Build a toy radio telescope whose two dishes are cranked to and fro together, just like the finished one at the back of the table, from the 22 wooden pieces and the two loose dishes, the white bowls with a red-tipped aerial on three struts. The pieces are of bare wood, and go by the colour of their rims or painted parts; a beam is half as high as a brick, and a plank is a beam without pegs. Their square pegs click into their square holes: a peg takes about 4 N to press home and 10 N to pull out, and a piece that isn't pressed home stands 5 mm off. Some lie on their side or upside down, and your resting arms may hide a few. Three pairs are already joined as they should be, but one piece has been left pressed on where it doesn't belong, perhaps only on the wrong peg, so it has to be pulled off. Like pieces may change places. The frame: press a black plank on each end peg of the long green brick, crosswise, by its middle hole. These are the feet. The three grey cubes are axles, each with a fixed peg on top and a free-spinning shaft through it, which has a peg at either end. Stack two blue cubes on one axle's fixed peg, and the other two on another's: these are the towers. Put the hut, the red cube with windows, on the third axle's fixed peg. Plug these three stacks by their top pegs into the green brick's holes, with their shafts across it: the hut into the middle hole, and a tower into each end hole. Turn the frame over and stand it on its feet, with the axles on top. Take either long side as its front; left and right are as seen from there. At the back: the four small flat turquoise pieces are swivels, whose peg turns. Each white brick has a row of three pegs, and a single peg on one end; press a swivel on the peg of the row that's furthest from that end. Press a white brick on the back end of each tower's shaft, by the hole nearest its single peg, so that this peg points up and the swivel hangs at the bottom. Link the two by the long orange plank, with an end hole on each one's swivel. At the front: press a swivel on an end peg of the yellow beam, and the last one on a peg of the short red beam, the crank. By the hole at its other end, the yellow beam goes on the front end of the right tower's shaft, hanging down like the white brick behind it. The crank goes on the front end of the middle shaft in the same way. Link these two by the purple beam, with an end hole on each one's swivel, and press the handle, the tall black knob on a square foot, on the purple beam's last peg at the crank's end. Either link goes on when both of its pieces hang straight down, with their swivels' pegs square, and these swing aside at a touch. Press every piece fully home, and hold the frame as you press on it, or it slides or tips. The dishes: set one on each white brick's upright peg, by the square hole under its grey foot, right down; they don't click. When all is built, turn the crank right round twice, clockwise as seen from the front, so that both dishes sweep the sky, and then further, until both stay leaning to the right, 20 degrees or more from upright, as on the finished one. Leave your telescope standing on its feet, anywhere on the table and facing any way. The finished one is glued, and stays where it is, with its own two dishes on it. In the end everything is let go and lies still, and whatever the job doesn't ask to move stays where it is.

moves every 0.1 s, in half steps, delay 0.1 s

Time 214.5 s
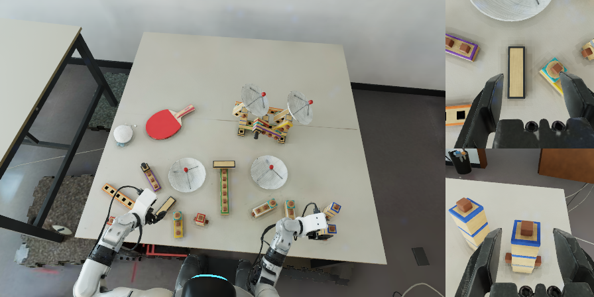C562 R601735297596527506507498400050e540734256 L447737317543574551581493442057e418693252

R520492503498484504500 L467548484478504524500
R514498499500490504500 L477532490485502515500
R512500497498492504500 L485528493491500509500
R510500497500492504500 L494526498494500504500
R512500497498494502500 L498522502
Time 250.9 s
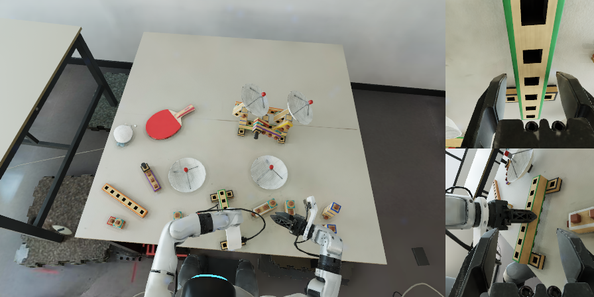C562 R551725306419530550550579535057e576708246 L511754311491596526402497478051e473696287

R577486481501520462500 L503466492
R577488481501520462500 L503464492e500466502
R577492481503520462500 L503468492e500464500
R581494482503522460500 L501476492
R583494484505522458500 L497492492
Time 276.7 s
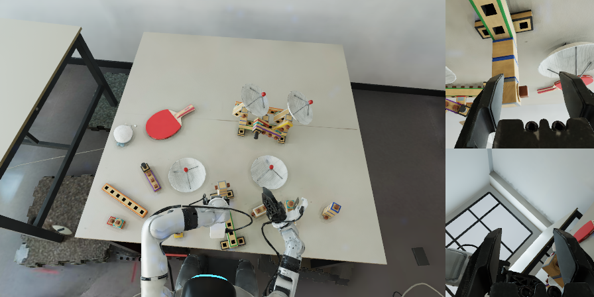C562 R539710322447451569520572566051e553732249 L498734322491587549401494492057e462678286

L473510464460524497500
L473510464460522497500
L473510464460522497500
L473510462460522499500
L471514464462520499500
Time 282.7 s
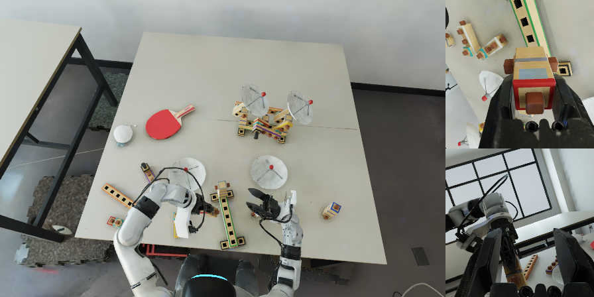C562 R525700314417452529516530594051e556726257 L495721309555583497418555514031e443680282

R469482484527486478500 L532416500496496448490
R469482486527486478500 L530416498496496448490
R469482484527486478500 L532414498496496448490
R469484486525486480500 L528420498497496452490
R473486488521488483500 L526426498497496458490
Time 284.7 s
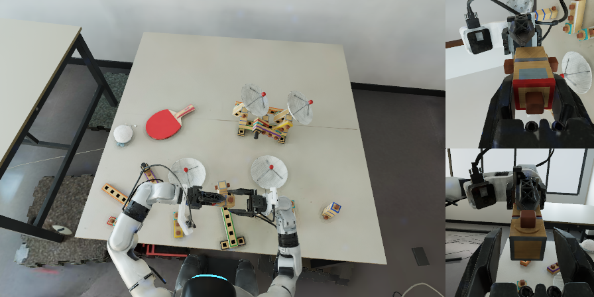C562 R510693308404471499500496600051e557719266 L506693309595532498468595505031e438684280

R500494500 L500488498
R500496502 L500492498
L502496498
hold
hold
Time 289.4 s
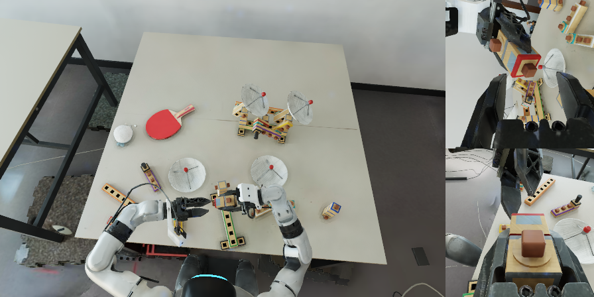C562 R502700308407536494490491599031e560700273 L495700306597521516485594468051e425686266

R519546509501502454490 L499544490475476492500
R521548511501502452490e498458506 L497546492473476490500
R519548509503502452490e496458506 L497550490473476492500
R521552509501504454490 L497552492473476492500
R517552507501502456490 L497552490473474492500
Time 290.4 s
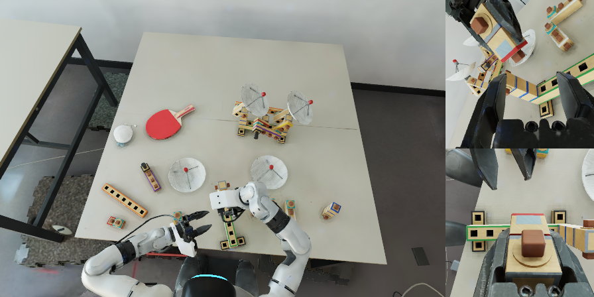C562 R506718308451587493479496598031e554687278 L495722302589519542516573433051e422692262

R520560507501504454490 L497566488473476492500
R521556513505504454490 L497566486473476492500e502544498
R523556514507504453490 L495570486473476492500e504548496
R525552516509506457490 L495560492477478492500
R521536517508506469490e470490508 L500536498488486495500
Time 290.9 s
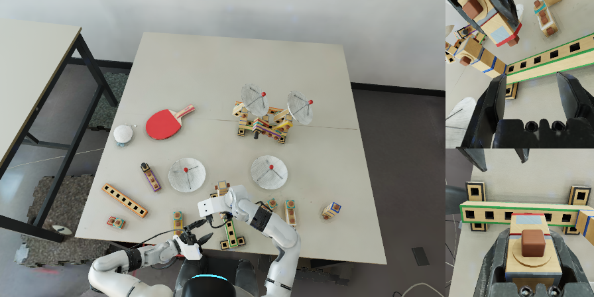C562 R507731307483598493475503597031e546685281 L495738299582524552533555423051e422701262

R521528519507506480490e480490503 L496536496490488497500
R515526513505506488490 L495536492488490497500
R511528509503506490490 L495536490488490497500
R511522511503506492490 L497528490490492497500
R511518511503506492490 L497524490492494497500
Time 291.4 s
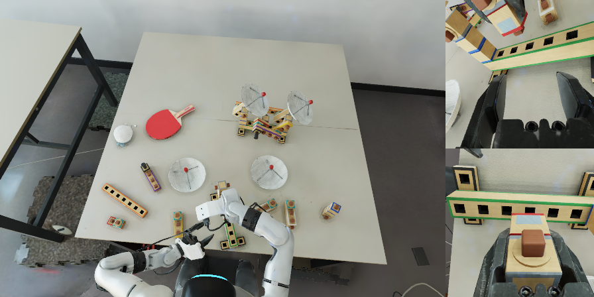C562 R508738308496600495475504597031e542685282 L494745299577526558542548423051e424706262

R511514513504506494490 L497520490494494498500
R509512513506506496490 L497512492
R509510513506506498490 L499506492
R509508513506506498490 L499504492
R507508512504504498490 L499504490
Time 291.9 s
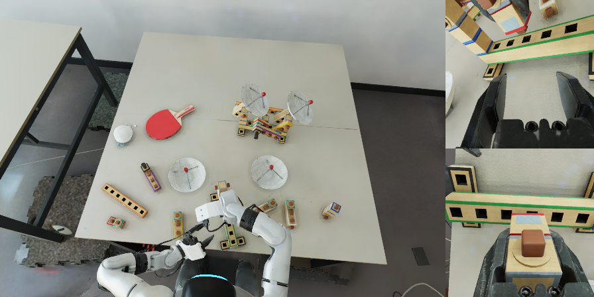C562 R509741308499600495476504597031e540687283 L494748299576527560545545423051e425708262

R507506512 L499504490
R509506513504504498490 L501504490
R509502513504504498490 L501500492
R507500512504504498490 L502500494
R507500512504506500490
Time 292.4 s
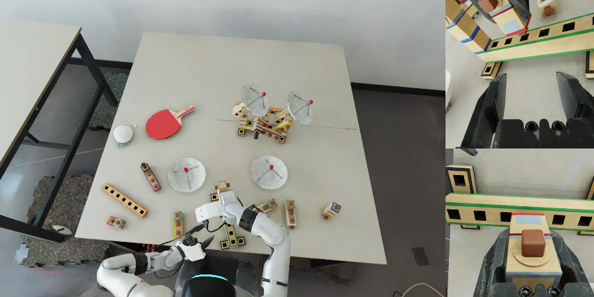C562 R509743308499600495476505597031e540688283 L494748298576527559545544422051e425709262

R507498514506506500490
R509498511504504500490
R507496512
R505498508
hold
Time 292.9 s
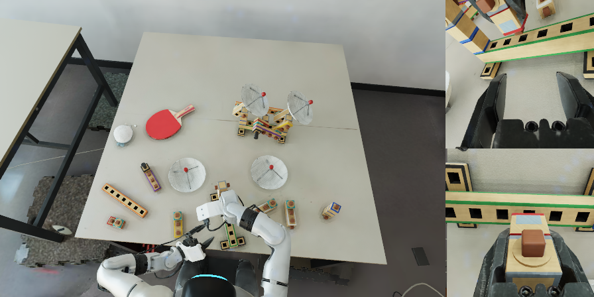C562 R510743309500600497477503597031e540688283 L494748297576527559545544422051e425709262

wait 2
R500502500502502498490
R498502500506504494490
R498504498504504494490
R500506498
R502506502
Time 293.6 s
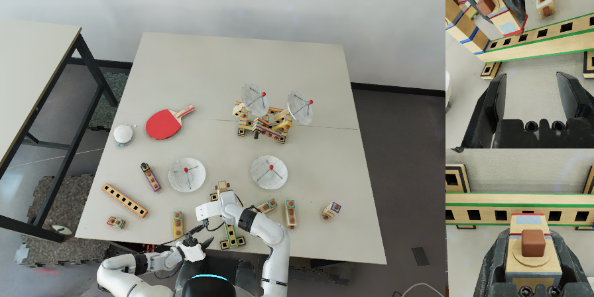C562 R509743309501600498479502598031e539688283 L494748297576527559545544422051e425709262

R500506502
R500508500
R500508500
R502506500
hold
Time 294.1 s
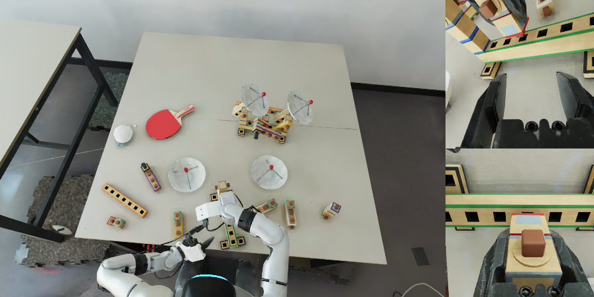C562 R509744310502600499480502598031e539689283 L494748297576527559545544422051e425709262

hold
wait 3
R500504500
R500506500
R500506500
R500506500
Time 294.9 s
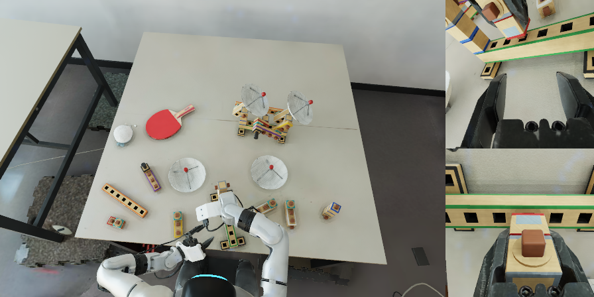C562 R510745310502600498479502598031e539689283 L494748297576527559545544422051e425709262

hold
hold
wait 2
R498496502
R498492502
R498492502
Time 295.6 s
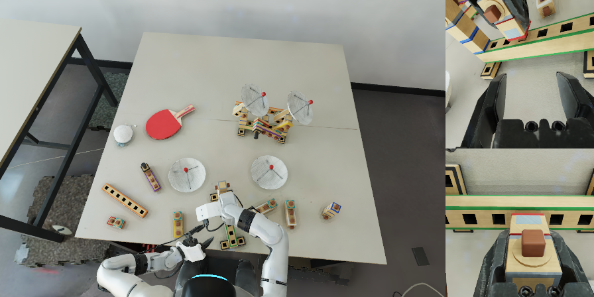C562 R510746310502600499479502598031e539690283 L494748297576527559545544422051e425709262

R500496502
R500498502
R500500502
hold
hold
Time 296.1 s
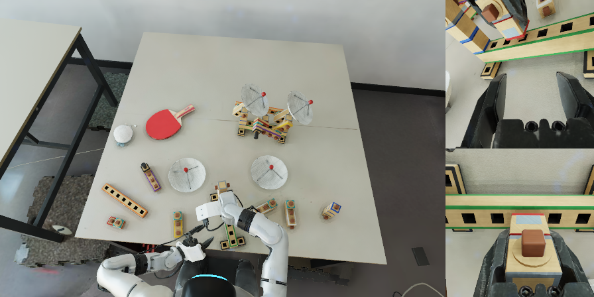C562 R509745310502600499479502598031e539689283 L494748297576527559545544422051e425709262

hold
hold
R500498498
R500496498
hold
R500498500
hold
R500500500
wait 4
R500502500
R500504500
R500506500
R500508500
R500508500
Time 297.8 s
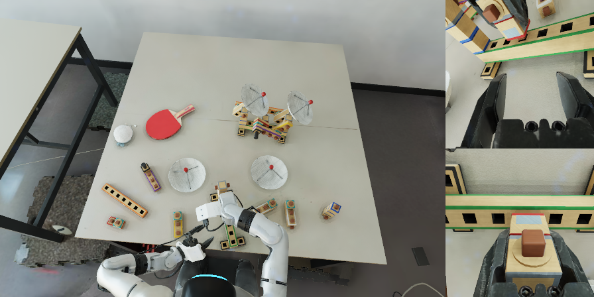C562 R510746310502600499479502598031e539690283 L494748297576527559545544422051e425709262

R500508500
R500506498
R500506500
R500504500
R500504500
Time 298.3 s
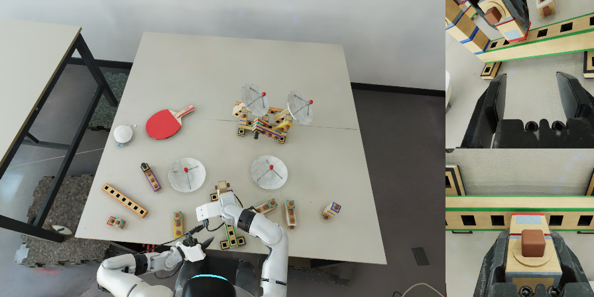C562 R509746310502600499480502598031e539690283 L494748297576527559545544422051e425709262

hold
hold
hold
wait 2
R500506498
R500510498
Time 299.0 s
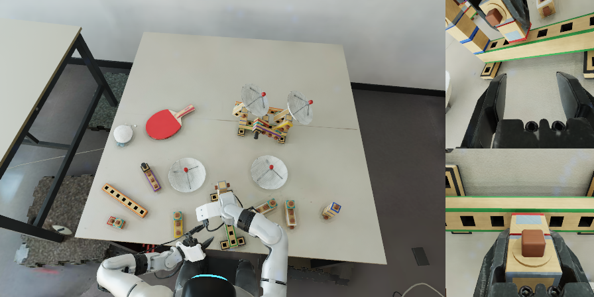C562 R509747310502600499479502598031e539690283 L494748297576527559545544422051e425709262

R502514496
R502516496
R502514496
R502508496
R500506496
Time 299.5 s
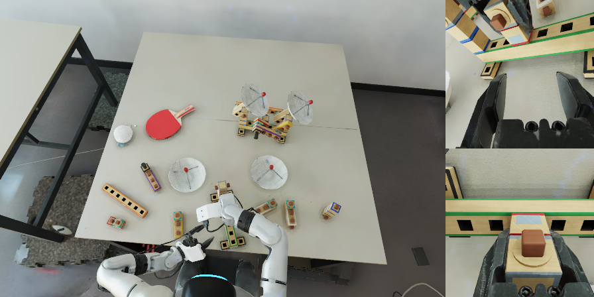C562 R510749310502600499479501598031e539692283 L494748297576527559545544422051e425709262

R500506496
R502506496
R500506496
R500506496
R502506496
R500506496
R500506496
R500506496
R500506496
R500506496
R500506496498498500521
R500506496498498500521
R500506496496498500517
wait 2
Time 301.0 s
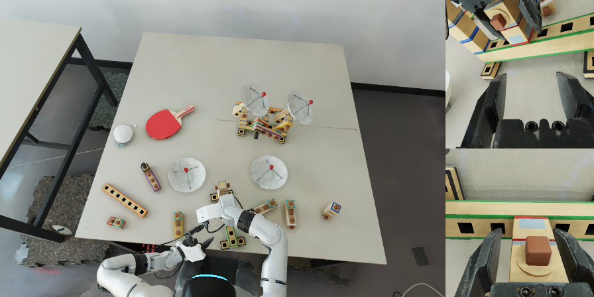C562 R510750309502600498479502598051e539692283 L494748297576527559545544422051e425709262

hold
hold
R500472500
R498448502
R510420503504508504500
R520410501506514506500
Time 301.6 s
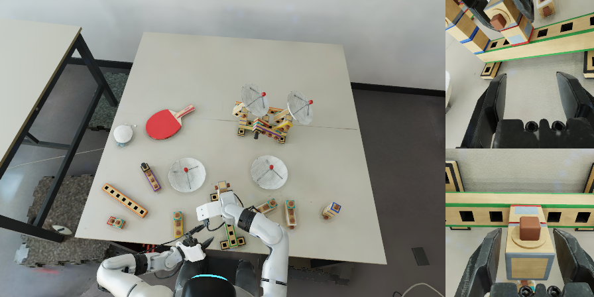C562 R510744310503600500479501598051e540688282 L494748297576527559545544422051e425709262

R538406501511526511500
R542412499513528513500
R550434501515534515506
R550450503517534515506
R548466503517536517500
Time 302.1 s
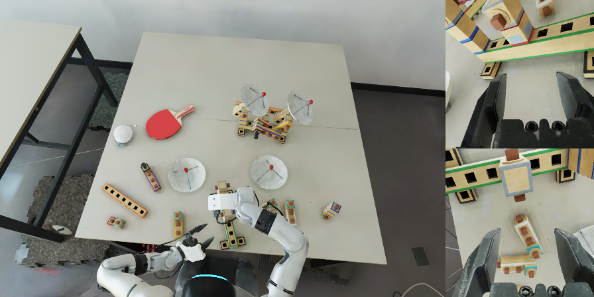C562 R520725312496599511500489599055e551678278 L494748297576527559545544422051e425709262

R548472503519536517500
R550476503519536515500
R550476503519536515500
R550480505519536515500
R550482505519536517500
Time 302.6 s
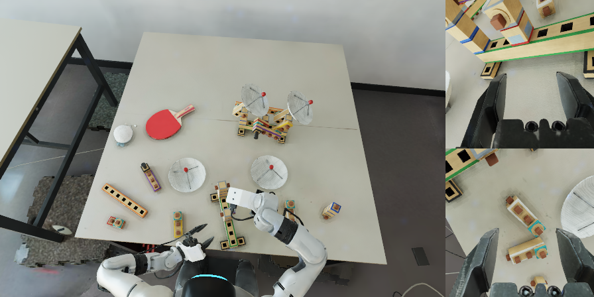C562 R533720313492596527530477593056e562678271 L494748297576527559545544422051e425709262

R550484505521536517500
R552486504521536515500
R554488502521536515500e532514464
R552488504523536514500e529514462
R554494500521536517500
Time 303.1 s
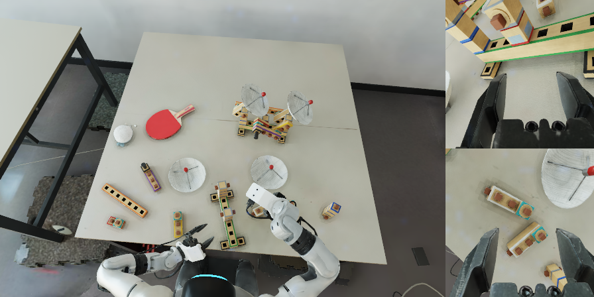C562 R546718314493590543558468575056e570683263 L494748297576527559545544422051e425709262

R552498500521536517500
R552496502523536516500
R554494504523536516500
R556494504525536514500
R560494504525538514500e519514453
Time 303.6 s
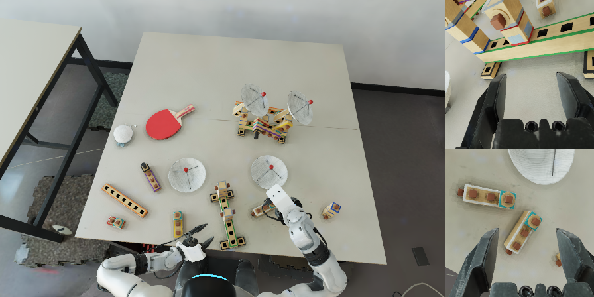C562 R558720313497583556579467551056e575690255 L494748297576527559545544422051e425709262

R560498502525538514500e517508449
R554502502525536518500
R554510502525536518500
R560506504527536516500
R563504506527538514500
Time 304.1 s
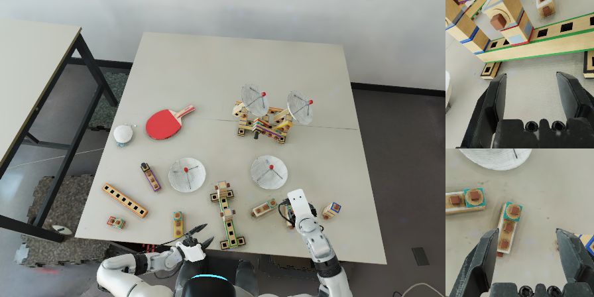C562 R572725312508574567593471521056e578695245 L494748297576527559545544422051e425709262

R563506506527538514500
R564512502527538514500
R568514499527538514500
R570516499525538512500
R574518499525540510500
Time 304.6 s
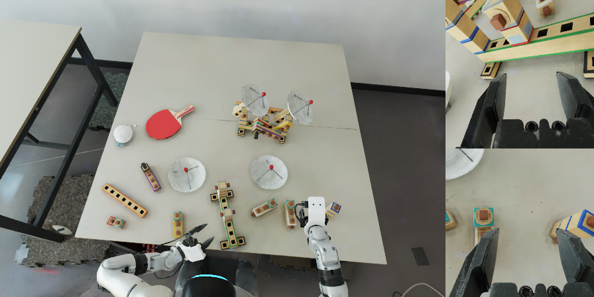C562 R585730312520564574598482489056e578703238 L494748297576527559545544422051e425709262

R576524495523540510500
R578528493523540508500
R570534491519534509500
R560534492514528505500
R550526493512522503500
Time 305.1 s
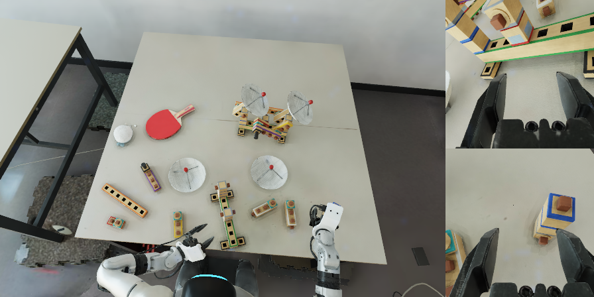C562 R599738312536555575591495460056e576711236 L494748297576527559545544422051e425709262

R538522493508518501500
R526520498506510502500
R520516501504506500500
R514516501
R512514501
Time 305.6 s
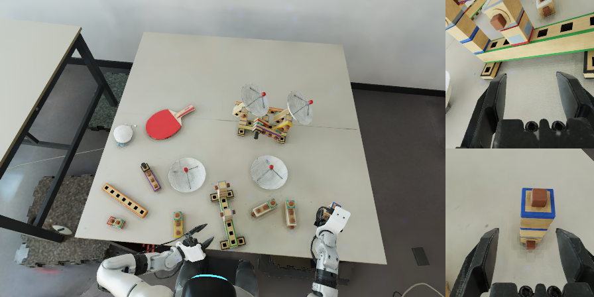C562 R606743312543552574586501450056e574715238 L494748297576527559545544422051e425709262

R510514501500502498500
R510514501
R508514501502502500500
R506510500
R504504498
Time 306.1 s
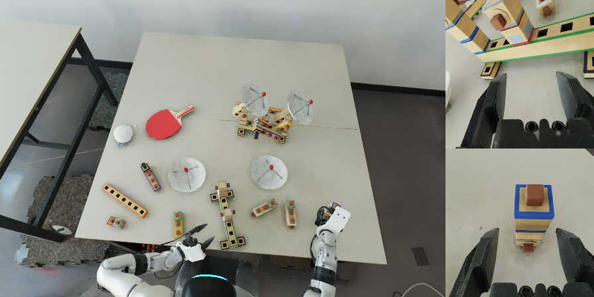C562 R608747313544552574585502448056e573716239 L494748297576527559545544422051e425709262

hold
hold
hold
hold
hold
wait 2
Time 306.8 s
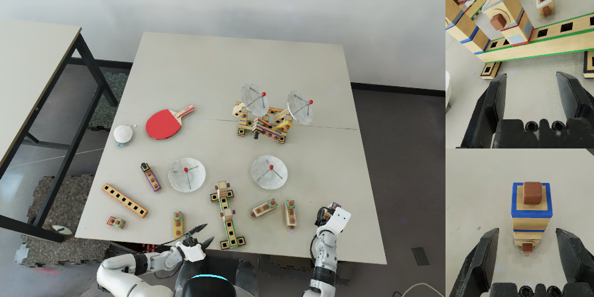C562 R608747313544551574585502448056e573717240 L494748297576527559545544422051e425709262

hold
R507510510
R511520517
R515524515498504498500
R513526511
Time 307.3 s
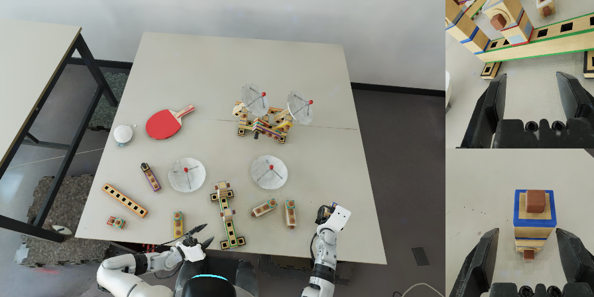C562 R609748315544550574586501448056e572717242 L494748297576527559545544422051e425709262

R511522509
R509520509
R507518508
R505518510
R505518510
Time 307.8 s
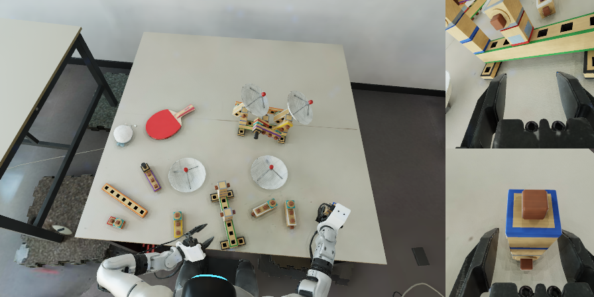C562 R612751317545551573585500447056e571717247 L494748297576527559545544422051e425709262

R505518510
R502514506500500500460
R500508502500500500460
R496506502500498500460
R496504502500498500469
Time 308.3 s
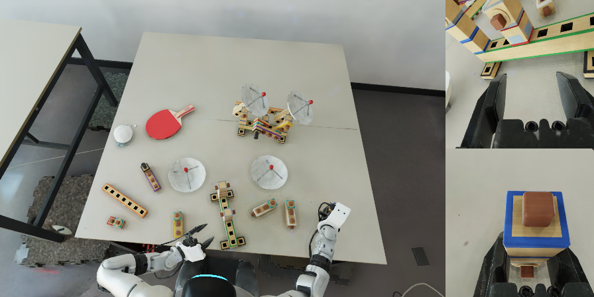C562 R613753318546550574585501447031e570717250 L494748297576527559545544422051e425709262

R496504502500500500469
R496504502498500500469
R496504500
R494504500
R496504500
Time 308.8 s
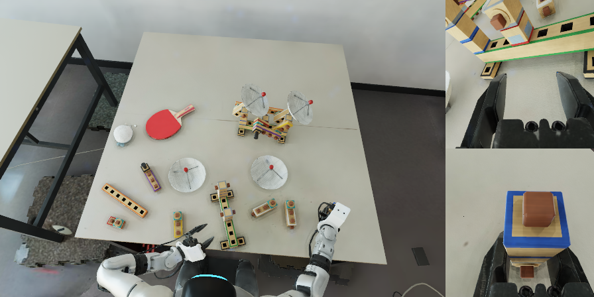C562 R613753319546550574585500447031e570717250 L494748297576527559545544422051e425709262

R496504500
R498504500
hold
hold
hold
hold
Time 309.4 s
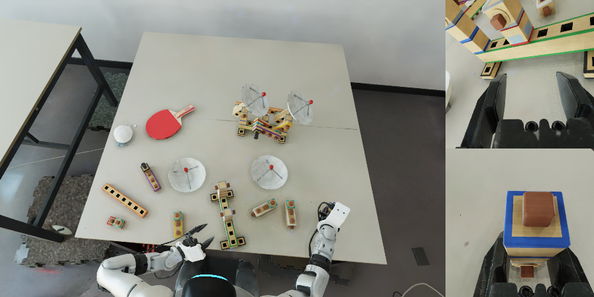C562 R613753319546550574585500447031e570717249 L494748297576527559545544422051e424708262

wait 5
R494472498502498496490 L504482502490506501500
R488440497503498492490 L510464503482510503500
R470420498511496479490 L514452503476512504500
R462402505522494466490 L518454499474512502500
R454408505527490458490 L516458499474512502500
R456414503529490454490 L516460499474514502500
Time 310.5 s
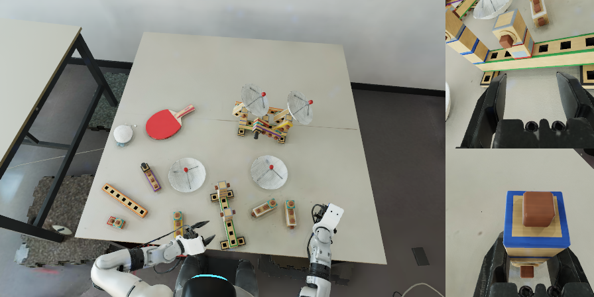C562 R606747316548545576587491451031e571718241 L496740298579536549537535414051e423700264

R456420503529492452490 L516460501474514504500
R452428503529490454490 L514460501474512504500
R452432499529490454490 L514462503474512504500
R452432497529490452490 L512462503474512504500
R450434495527490452490 L512464505474512504500
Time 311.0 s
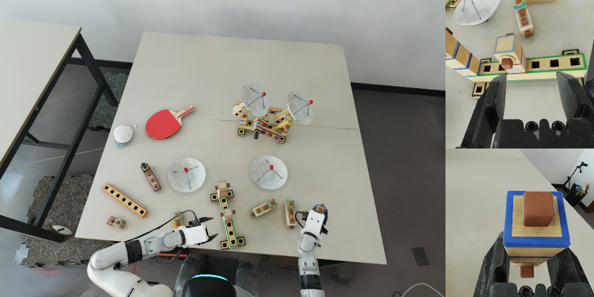C562 R595738315551517584584471455031e570721233 L499732298582547533527520406051e424693266

R448438496527490452490 L513464507474510504500
R447442494527490454490 L513466507474510504500
R447444492527490454490 L513466507474510504500
R445446490525490454490 L513466509476512504500
R445450490525490454490 L515464511476512502500
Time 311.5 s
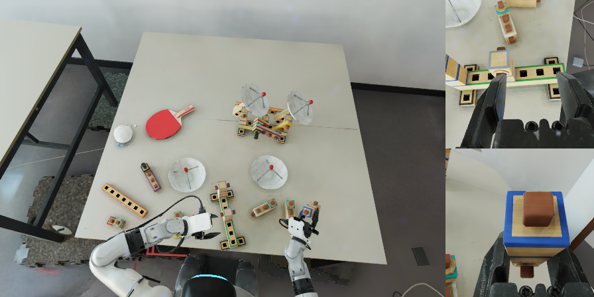C562 R584730314546488588575452455031e568723231 L502725298583555514516502401051e427688270

R443452488525490456490 L513466511476510502500
R443456488525490456490 L515466509476510502500
R443458488525488456490 L513466511478510501500
R443460488523488456490 L513466513478510501500
R443462486523488456490 L513466513478510501500
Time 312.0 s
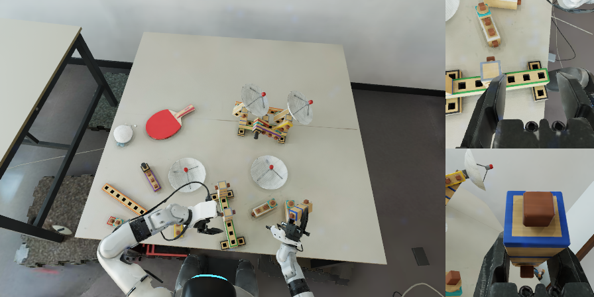C562 R573723312531463587561437452031e567724231 L505720298581559495506483402051e432684275

R443462486523490456490 L515466511476510502500
R443466486523490454490 L513468511476508502500
R443468486523490454490 L515470511476510502500
R445470486523490456490 L513472513478510501500
R445470486523490456490 L513474513478510501500
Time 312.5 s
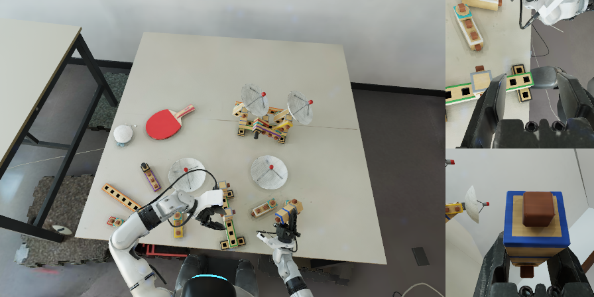C562 R561718310510444582543428446031e567725233 L509716299578558476497465406051e440682281

R445472484521490456490 L511476515480508503500
R443476484521490456490e500500504 L511476513480508503500
R443476484521490456490e498500506 L517482511480508503500
R443474484523488456490 L523488508480508501500
R447476486523490456490 L526496502488506501500
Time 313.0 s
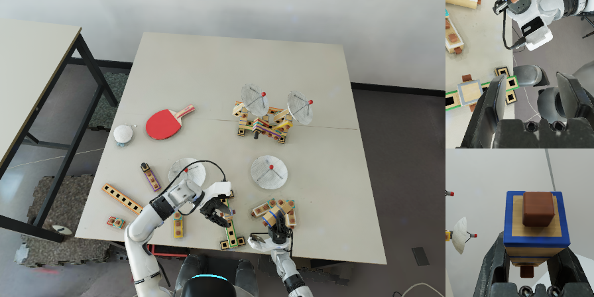C562 R549715308484435574524425438031e567725235 L512714299572555458490448415051e450681285

R443480484523488456490 L522498503
R443482484521490456490 L514496501
R445484484521490456490 L510492503
R443484484521488458490 L508488503
R443484484521488458490 L506486504
